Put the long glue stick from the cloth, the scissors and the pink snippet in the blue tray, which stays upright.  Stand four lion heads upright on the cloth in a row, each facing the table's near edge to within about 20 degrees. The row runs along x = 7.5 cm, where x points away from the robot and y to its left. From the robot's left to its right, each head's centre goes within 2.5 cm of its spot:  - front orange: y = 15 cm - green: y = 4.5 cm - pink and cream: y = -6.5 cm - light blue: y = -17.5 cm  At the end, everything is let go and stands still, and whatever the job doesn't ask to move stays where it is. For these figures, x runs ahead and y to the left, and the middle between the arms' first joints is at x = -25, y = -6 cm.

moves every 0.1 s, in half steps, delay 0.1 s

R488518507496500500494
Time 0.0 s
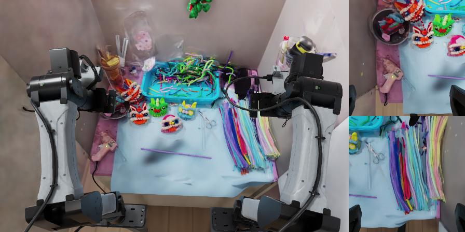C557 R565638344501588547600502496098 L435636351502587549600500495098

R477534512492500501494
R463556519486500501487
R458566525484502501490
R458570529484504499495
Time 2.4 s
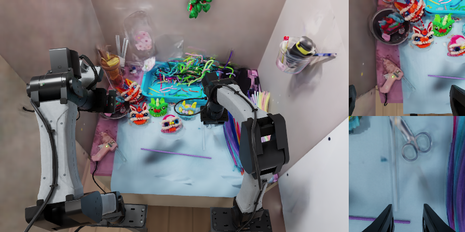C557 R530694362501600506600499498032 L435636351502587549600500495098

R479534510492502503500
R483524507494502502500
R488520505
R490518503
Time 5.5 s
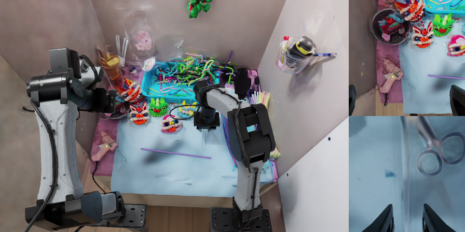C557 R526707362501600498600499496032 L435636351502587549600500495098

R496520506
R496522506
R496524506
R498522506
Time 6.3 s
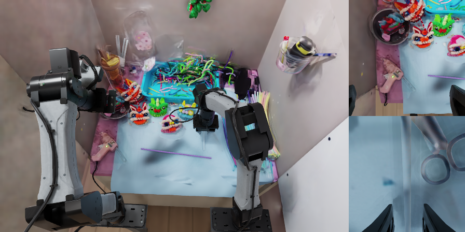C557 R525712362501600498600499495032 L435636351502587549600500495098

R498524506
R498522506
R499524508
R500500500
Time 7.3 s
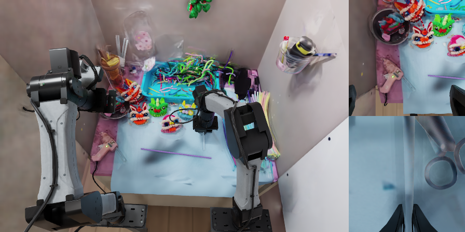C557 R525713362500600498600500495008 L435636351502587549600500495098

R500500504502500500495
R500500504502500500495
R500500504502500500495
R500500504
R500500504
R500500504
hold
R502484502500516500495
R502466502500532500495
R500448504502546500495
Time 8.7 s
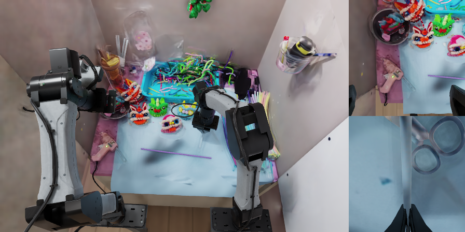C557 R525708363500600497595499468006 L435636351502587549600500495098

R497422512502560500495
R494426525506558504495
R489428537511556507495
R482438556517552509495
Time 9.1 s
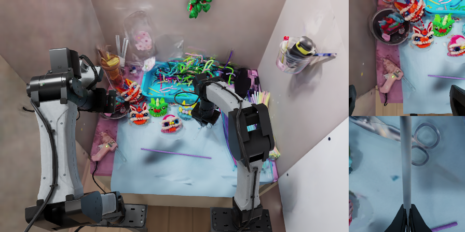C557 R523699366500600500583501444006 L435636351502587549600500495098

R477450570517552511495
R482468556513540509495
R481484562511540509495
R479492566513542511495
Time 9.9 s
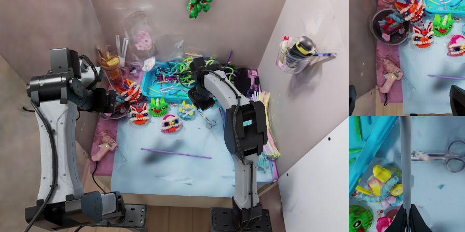C557 R518691385495598517553517417006 L435636351502587549600500495098

R475494572517536509495
R478494580519540509495
R483492571519534507495
R484494575521536506495
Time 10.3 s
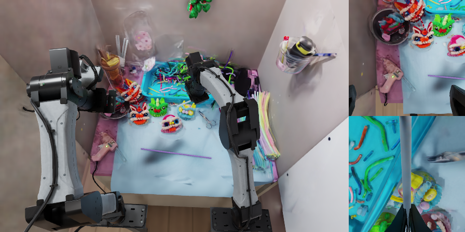C557 R513692395493597525538526411006 L435636351502587549600500495098

R482492582521540506495
R484490573518534505495
R486500573520536504495
R489508569521542506495
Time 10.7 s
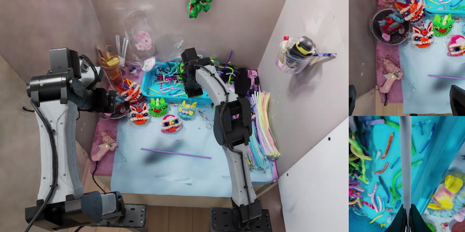C557 R510692405494594534521534409006 L435636351502587549600500495098

R493526571516534505495
R497540560510524501495
R502544546504514498495
R505536536504508498495
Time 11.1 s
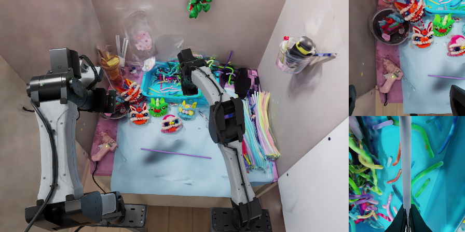C557 R508698413496592539508539408006 L435636351502587549600500495098

R506526528504506498495
R510518521504504498495
R508512523504504498495
R508512523504504498495
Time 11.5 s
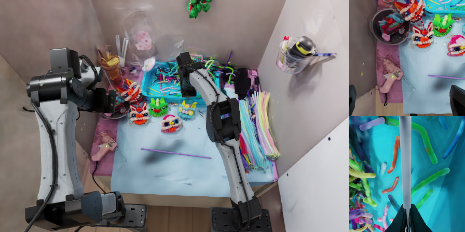C557 R507703415497593537506537407006 L435636351502587549600500495098

R508514521
R511516513
R511518513
R511516513
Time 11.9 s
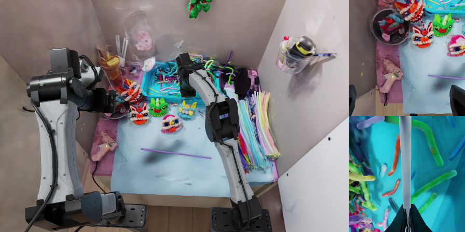C557 R507705416497593538506538408006 L435636351502587549600500495098

R511516511
R511516509
R511514507
R511514507
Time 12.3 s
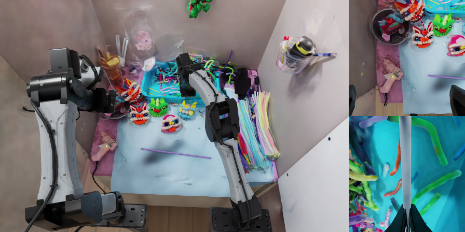C557 R507705417496592539505539408006 L435636351502587549600500495098

R511512507
R511510507
R509504507
R507496508
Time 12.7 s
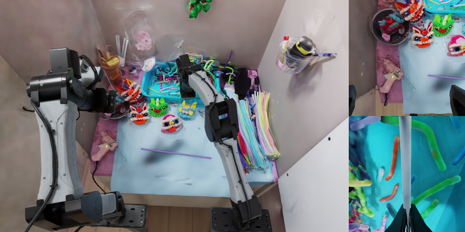C557 R507708417498593537506538407006 L435636351502587549600500495098

R505488508
R503486508
R502490506
R502494502
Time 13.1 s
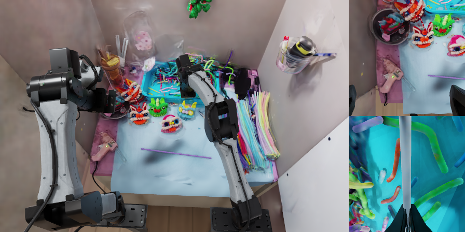C557 R507707418498592539505539408006 L435636351502587549600500495098

hold
hold
hold
hold
R500500498498498500514
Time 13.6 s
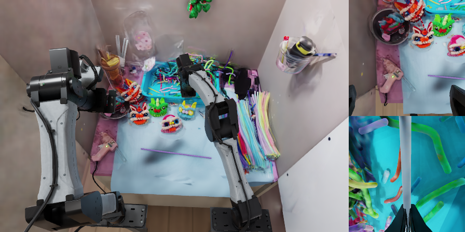C557 R508707418498592539505539408006 L435636351502587549600500495098

R500500498498498500512
R500500498498498500509
hold
hold
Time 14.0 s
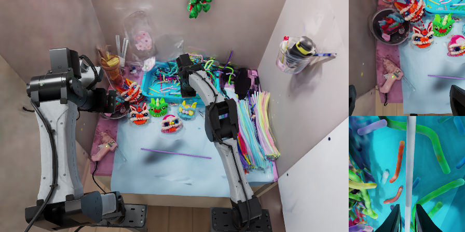C557 R508707418499592539505539408017 L435636351502587549600500495098

hold
R500478496
R499456492
R504432480502498500500
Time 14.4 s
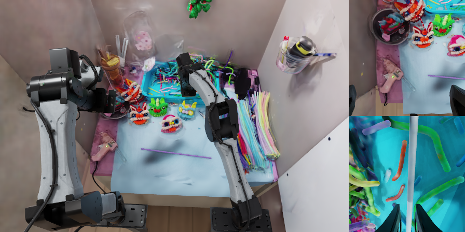C557 R508705418498592539505539408017 L435636351502587549600500495098

R511420465504498502500
R515436455504490498500
R512426467512480497500
R507426485518466495500
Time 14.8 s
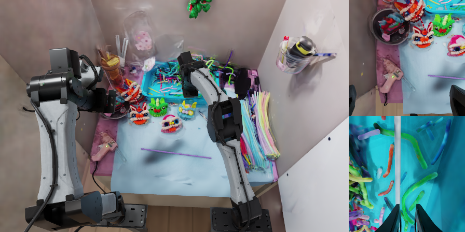C557 R510700412500594535508535407017 L435636351502587549600500495098

R507442489517454493500
R509458485515448489500
R509466481515444487500
R507462481515442489500
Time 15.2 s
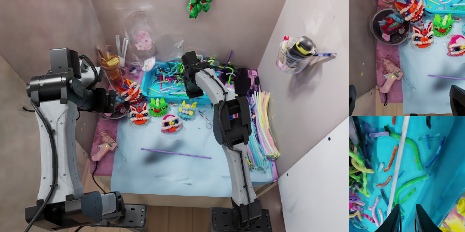C557 R513697408498593537527537411017 L435636351502587549600500495098

R505456482517440489500
R506460475515440487505
R508466471513438487505
R508472469511438487500
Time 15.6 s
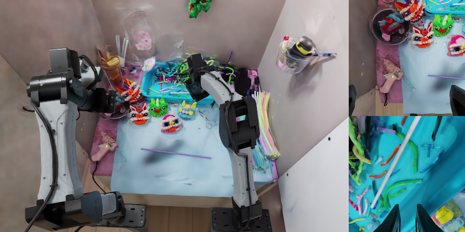C557 R516695404494592539552537423020 L435636351502587549600500495098

R508472471513438487500
R508472473513440487500
R506470473515438487500
R504466476517438487500
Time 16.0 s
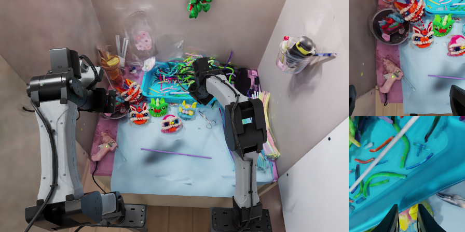C557 R519696398490592537574532440021 L435636351502587549600500495098

R506464475517438489500
R506462475517438489505
R506464475517438489505
R506468473515438489500
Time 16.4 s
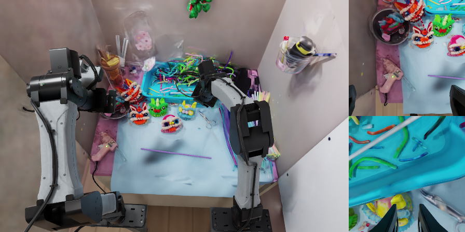C557 R522696394487593536589526464024 L435636351502587549600500495098

R504470472515438489500
R504472472515438487500
R504474472515438487500
R502474474515438489500
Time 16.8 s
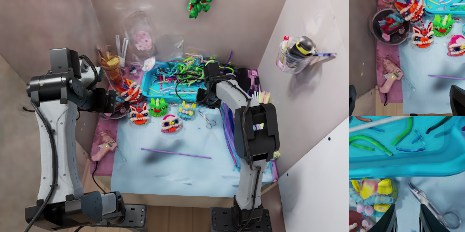C557 R525696389485593533598520490026 L435636351502587549600500495098

R504478474513438489500
R502482474513438489505
R502484472513438489505
R500488470511440489500
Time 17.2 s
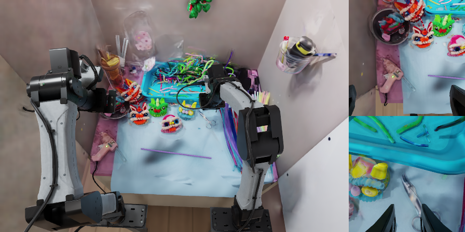C557 R528696386483593531598512518029 L435636351502587549600500495098

R498490472511442489500
R498506474509450491500
R498516474510458495500
R498520476510466499500
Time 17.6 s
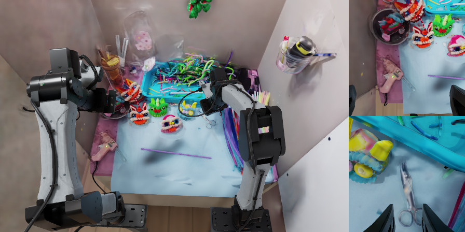C557 R530699382482595528591505542030 L435636351502587549600500495098

R495506488510476503500
R490496501512480505500
R486494507514484505500
R486500501512486505500
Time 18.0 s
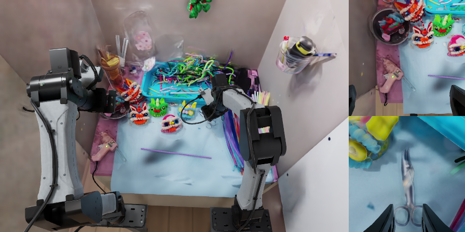C557 R531704380482595526586502551030 L435636351502587549600500495098

R488506497508488505500
R488504499506488506500
R488504501506490506500
R488510499506490506500
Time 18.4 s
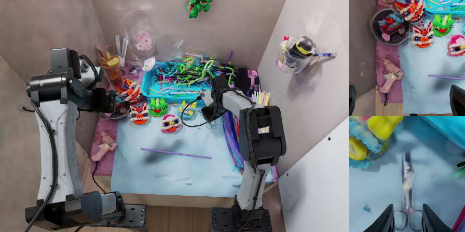C557 R531706380482594527583500555030 L435636351502587549600500495098

R488512495504492506500
R487510493502492506500
R488506495500494506500
R488504495500496506500
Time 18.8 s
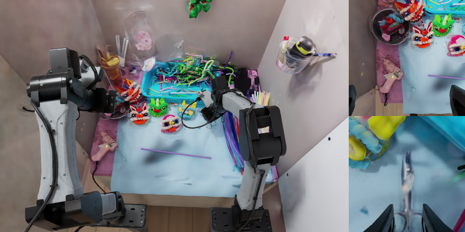C557 R531707380482594529582499557030 L435636351502587549600500495098

R488504495500496506500
R488504495500496506500
R489506493500496506500
R491504493
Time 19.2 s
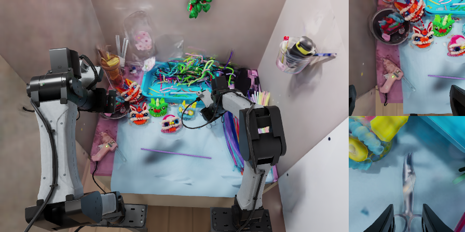C557 R530707380480594529581499558030 L435636351502587549600500495098

R494500496
R496496502
R498494502
R500496502
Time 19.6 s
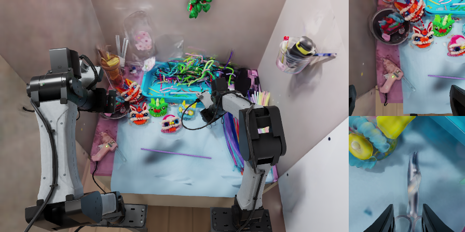C557 R530708380478594528581501559030 L435636351502587549600500495098

R500496500
R500496500
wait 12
R502502502500502500500
R504508506
R506510506500504500500
R507516508
R509520507500506500500
R511524507498508500500
R510530503498506500500
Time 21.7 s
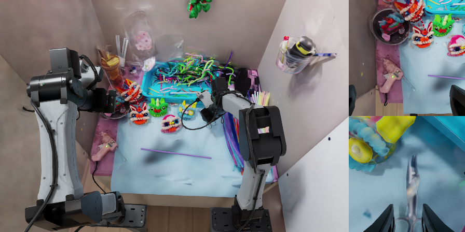C557 R529708380478593530581500559030 L435636351502587549600500495098

R510534503498506500500
R510536501496506498500
R508538503496506498500
R508540503496506498500
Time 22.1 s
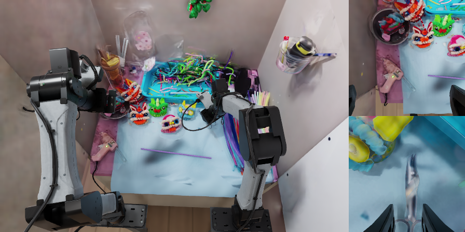C557 R530709381478593531581500559030 L435636351502587549600500495098

R508544501494506498500
R510548499492506499500
R510548499494506498500
R510544497494506498500
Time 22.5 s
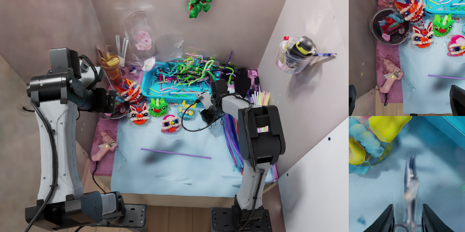C557 R530710381478592531581499559030 L435636351502587549600500495098

R510546497494506498500
R508546499494506498500
R508546499494506498500
R510548499494506498500
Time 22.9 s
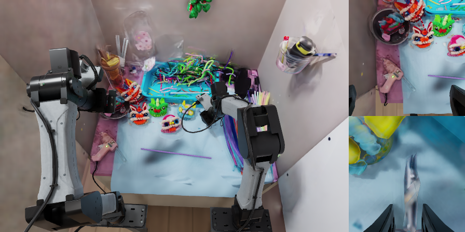C557 R530713381478592531581499559030 L435636351502587549600500495098

R510548499494506498500
R510550495492506499500
R511556491490506499500
R511562489490506497500
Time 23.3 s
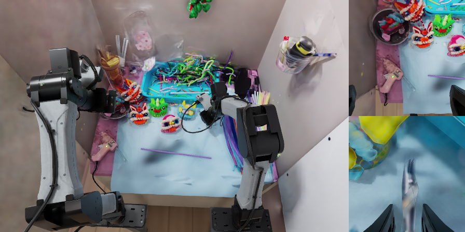C557 R529713382477592533581498559030 L435636351502587549600500495098

R511564487488506497500
R513564483486506497469
R500500500500500500469
R500500500500500500487
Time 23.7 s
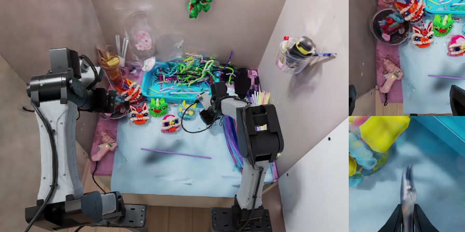C557 R529713384476590535581499559013 L435636351502587549600500495098

R502502500500500500487
R502504500500502498487
R502498494500518498490
R503492488500534498490
R505488484500548498490
R501484486500554500490
